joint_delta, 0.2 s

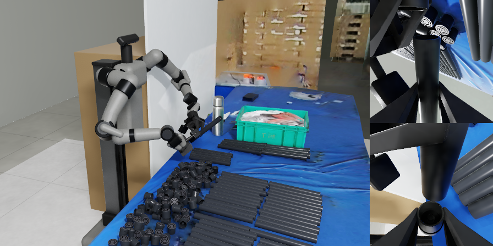R joints 6 47 -9 -125 31 55 -69, 336 -60 88, -16 91 -38, 71 -16 -68, 30. L joints -31 52 -60 -126 -99 -16 -20, 406 -43 151, 50 -67 -54, 47 74 -48, 24. Camera 928 -1648 826, -33 88 -34, 94 35 0

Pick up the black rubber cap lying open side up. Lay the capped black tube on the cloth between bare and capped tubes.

R490495496506503507496470 L507500497497484511517476
